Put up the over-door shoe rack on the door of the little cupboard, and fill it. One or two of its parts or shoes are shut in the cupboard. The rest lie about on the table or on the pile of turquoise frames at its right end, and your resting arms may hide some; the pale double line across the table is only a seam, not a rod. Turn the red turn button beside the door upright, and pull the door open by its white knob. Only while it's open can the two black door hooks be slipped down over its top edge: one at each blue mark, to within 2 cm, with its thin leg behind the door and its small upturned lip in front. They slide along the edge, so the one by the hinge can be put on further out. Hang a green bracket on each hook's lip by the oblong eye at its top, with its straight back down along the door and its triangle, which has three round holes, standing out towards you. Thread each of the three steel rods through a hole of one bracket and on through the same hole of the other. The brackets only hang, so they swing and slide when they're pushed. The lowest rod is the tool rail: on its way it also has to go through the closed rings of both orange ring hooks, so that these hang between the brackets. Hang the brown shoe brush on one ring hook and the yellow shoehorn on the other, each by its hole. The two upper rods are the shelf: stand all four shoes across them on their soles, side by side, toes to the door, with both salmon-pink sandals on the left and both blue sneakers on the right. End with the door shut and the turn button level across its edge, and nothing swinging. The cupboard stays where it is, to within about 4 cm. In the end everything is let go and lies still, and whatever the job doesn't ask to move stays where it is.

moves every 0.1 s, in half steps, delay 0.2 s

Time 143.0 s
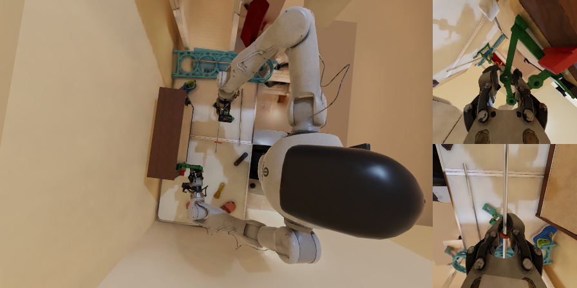C587 R504745303487592462401491512007e561630347 L468750229490529595430430514033e547718143

hold
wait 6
L504490472501500504500
L510478444501498510500
L507482448501498510500
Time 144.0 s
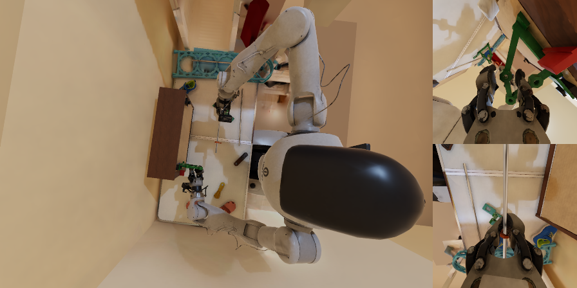C587 R504745303487592462401491512007e561630347 L468750229490528595431429514039e547718143

L512482471504498520500
L514480483506496532500
L516482484505494536505
L515484489505494534505
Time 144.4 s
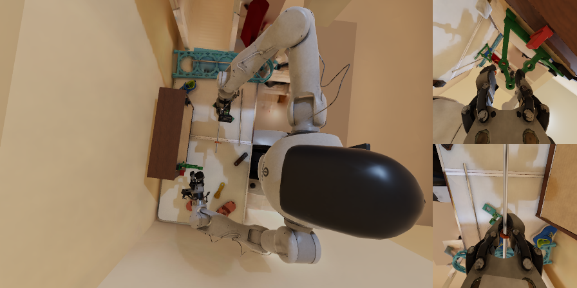C587 R504745303487592462401491512007e561630347 L469746221485524596440420511039e552718137

L516482491505494534505
L516482491505494536500
R482494489503502516493 L515482489505494536500
R462490480508504531493 L516484491505494536500
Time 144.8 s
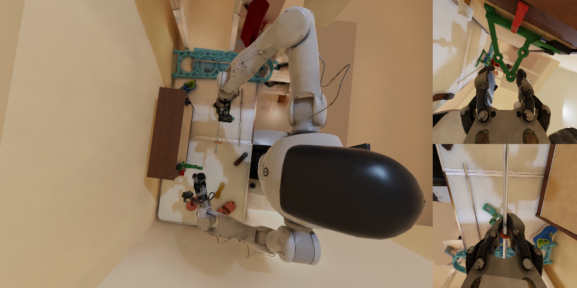C587 R504745303487592462401491512007e561630347 L472742219475515596464407505044e561719135

R462486472509502535493 L517482493505492534500
R462486472509502535493 L517484493504488532500
R462484472509502535493 L518486498504478526500
R464486472508502533493 L520492502503470516500
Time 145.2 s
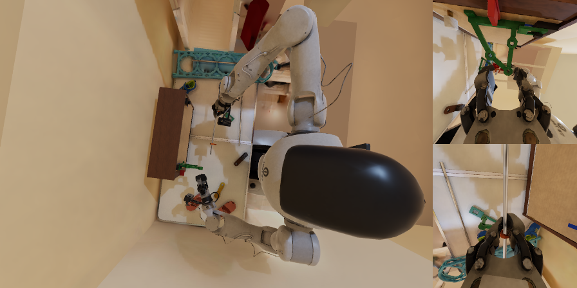C587 R497743299466589468406469514007e563631348 L474738217468504594490401501045e570719135

R464488472508500533493 L522496510502466506505
R464490472508500533493 L520498510501464502505
R464490474508502531493 L515496527502468499500
R469492474508502525493 L510498537502476499500
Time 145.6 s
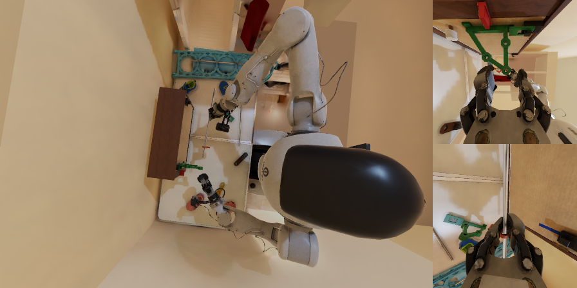C587 R488740295443578475418444512007e562633348 L475737218447500585501400500048e583719140

R477496480505500517493 L506496534502484499500
R481496487503498510493e487514500 L502498527502492499500
R480494498502500506493e496510501 L498498526
R478492503 L495500523
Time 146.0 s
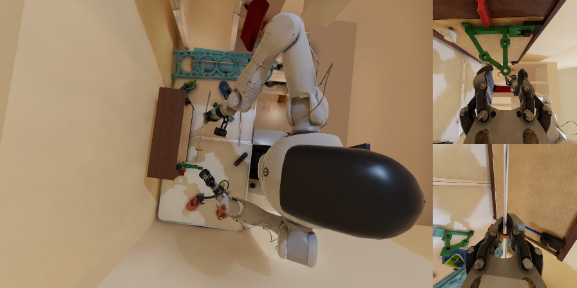C587 R482738290430568479429430510007e556636347 L476737223434499575501400500049e592720147

R482494502501502504493 L493500519
R485494500 L495500516
R488494502503500501493 L496500514
R490496503 L497500509
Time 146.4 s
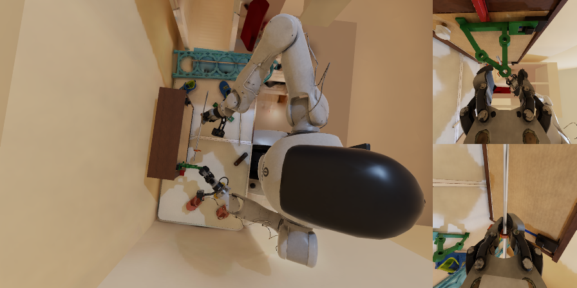C587 R478736290428566480431428510007e555637347 L475737227434499575501400499049e591720150

R494498502 L499500504500500500462
R496498501 L501500502500500500462
L503500501500500500474
L500498500500500500480
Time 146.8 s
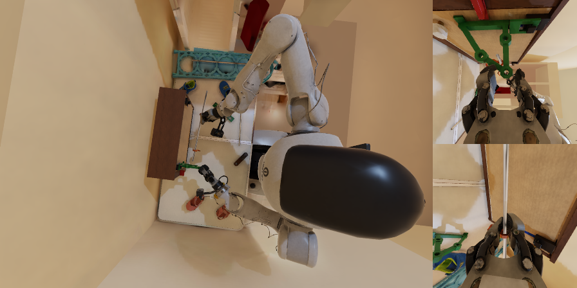C587 R477736290428566480431428509007e554637347 L475737229434499575501400499035e590721151

L499498498500500500480
L497496499500500500481
L497496497508506499490
L498494494515510500490
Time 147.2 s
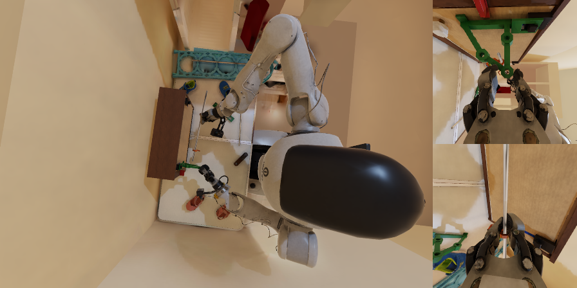C587 R477735290428566480431428509007e554637347 L475737229434500575500400500031e590721151

L495494491515512500483
L495494491514514498484
L494496494508506499485
L494498495503500501486
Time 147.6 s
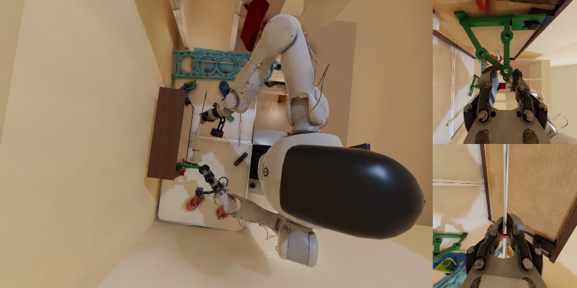C587 R477735290428566480431428509007e554637347 L476736229441493580497401490027e588721149

L494496495501498502486
L494496495501498502486
L495496497
L495496497
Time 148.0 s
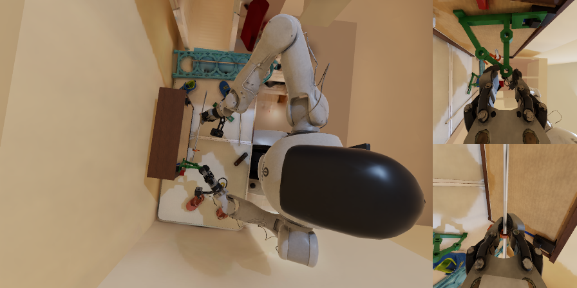C587 R477735290428566480431428509007e554637347 L477736229443491581497401487026e586721149

L495496497
L493496498
R500500506 L497496497500500500490
R500500513 L499496498498502501490
R501500510 L499496498
R501498510 L500496500496502501490
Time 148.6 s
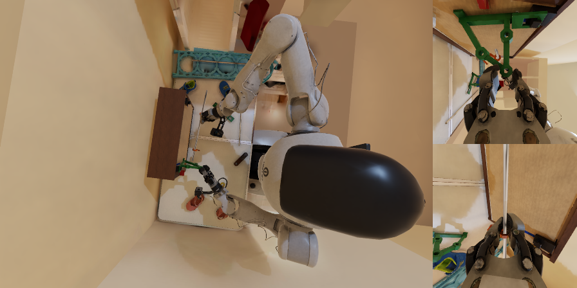C587 R477736291428567480431428509007e555637347 L477736229443492582497401488026e586721149

R502498512 L501496502496506501490
R499498511 L501496502
R499500504 L501498504496506501490
L500498506494508500490
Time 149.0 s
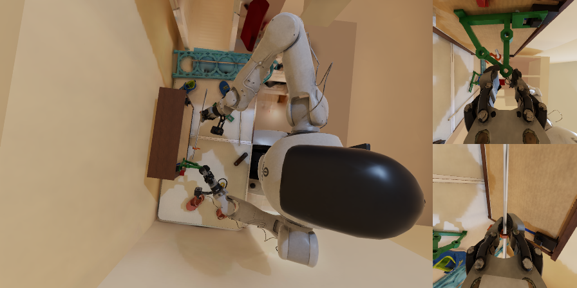C587 R477736293428567481431428509007e556637348 L477736229445493583497401490025e585721147

L501498508494510500490
L502498508494510500490
L502498506496506501490
L502498506
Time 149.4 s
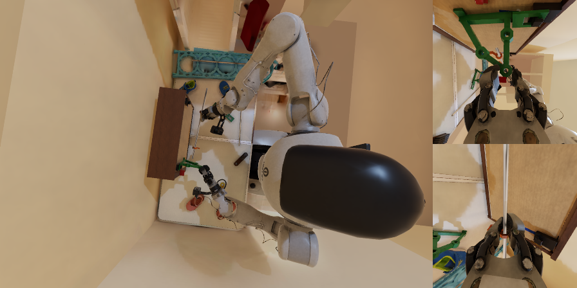C587 R477736293428566481431428509007e557637348 L477736229449497586496400494025e583721146

L501498504
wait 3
L503498501
L504498501499504498490
L504498499497506499490
L503500497497508499490
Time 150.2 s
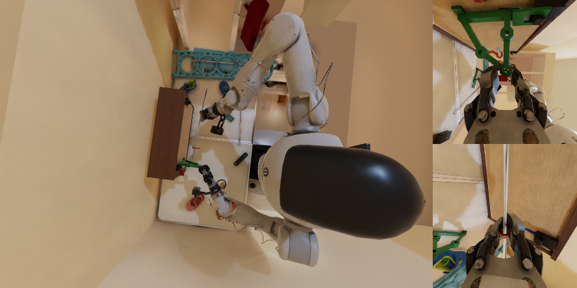C587 R477736293428566480431428509007e557637348 L477736230451498587496400495025e581721145

L501500497497508499490
L499500496495508497490
hold
hold
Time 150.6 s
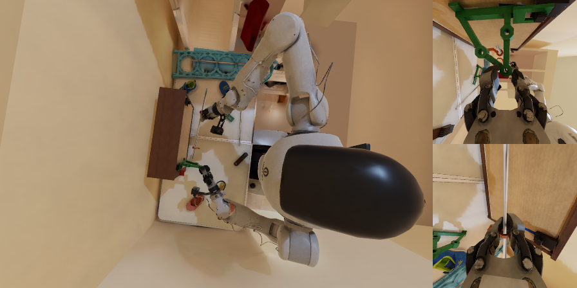C587 R477736293428566480431428509007e557637348 L478736229456500590495400497025e580721143

hold
hold
R497502497 L501500496500502500490
R494504494 L499502492500506500490
R491504492 L498502492500508500490
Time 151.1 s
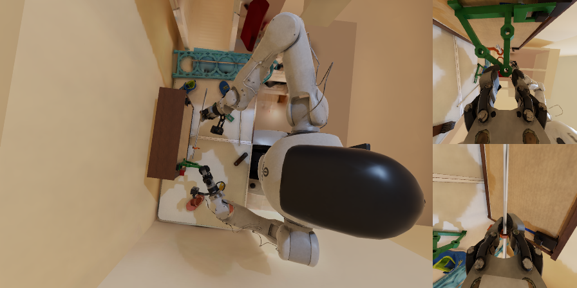C587 R477736293428566480431428509007e557637348 L478736229458501591494400499025e578721142

R490506495 L498502492500506500490
R493504498 L499500492500506500490
L499502490500506500490
L498502494
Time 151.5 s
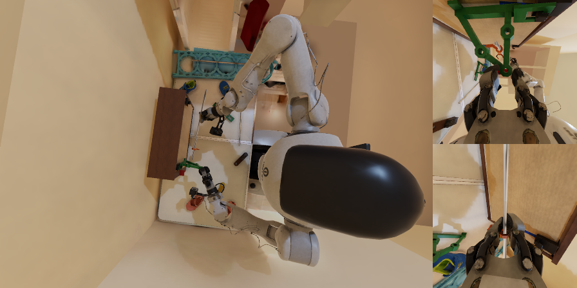C587 R476737292428566480431428509007e554638347 L478736228462501593494400499025e576721141

hold
hold
hold
hold
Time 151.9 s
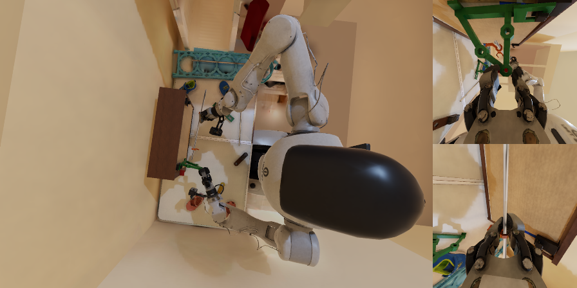C587 R475737292428566480431428509007e554638347 L478736227464501593494400499025e575721140

hold
R506502498
R510506497
R513508494
R515510495
R515508495
R513508496
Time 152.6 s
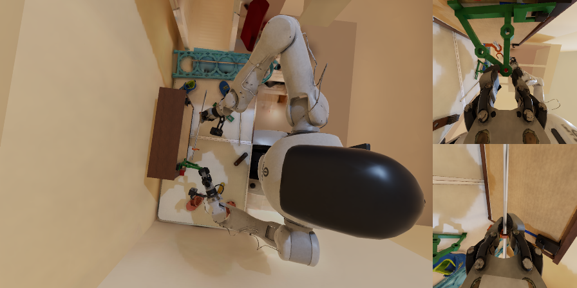C587 R476737292427566481432428509007e554638347 L478736227464501593494400499025e575721140

R513508494
R515508493
R515508493
R515508495
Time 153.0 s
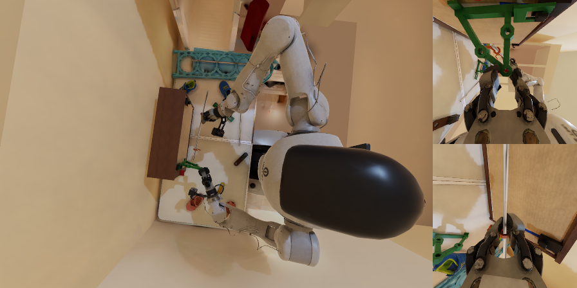C587 R478739291427566481432428509007e554639347 L478736227464501593494400499025e575721140

R515510495
R515510495
R515508493
R514508491
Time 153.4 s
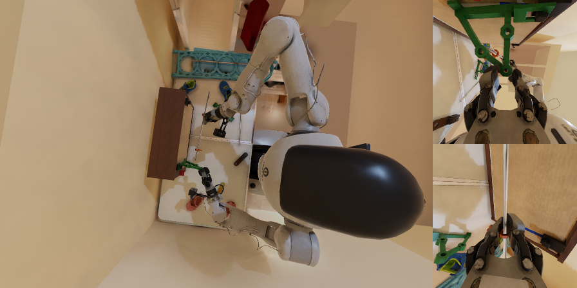C587 R481740290427566481432428509007e553639347 L478736227464501593494400499025e575721140

R510506493
R507506487
R502504485
R501502483
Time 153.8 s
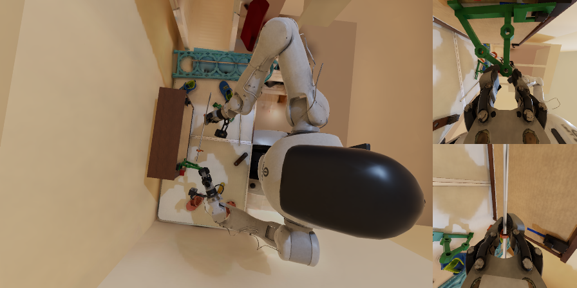C587 R482741289428566481432428510007e552640347 L478736227464501593494400499025e575721140

R501502483
R499502484
R501502483
R499502484
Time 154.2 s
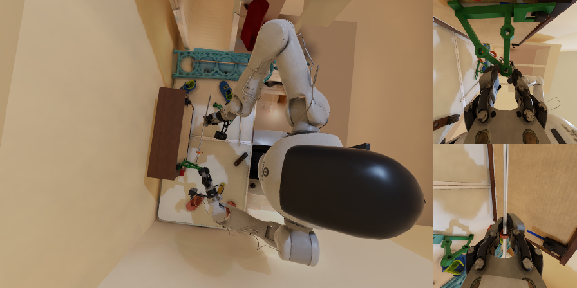C587 R482742287427566481432428509007e550641346 L478736227464501593494400499025e575721140

R499502484
R499502484e491512499
R497502484e493512498
R499502490
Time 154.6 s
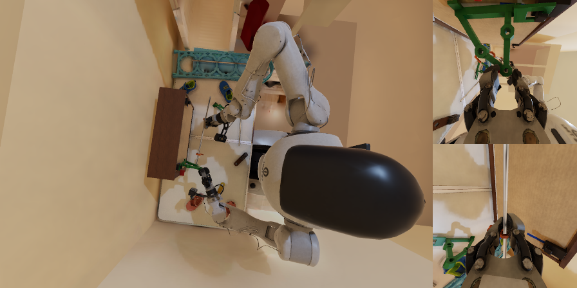C587 R481742284428566481431428509007e547641344 L478736227464501593494400499025e575721140

hold
hold
hold
R499506490496502501493
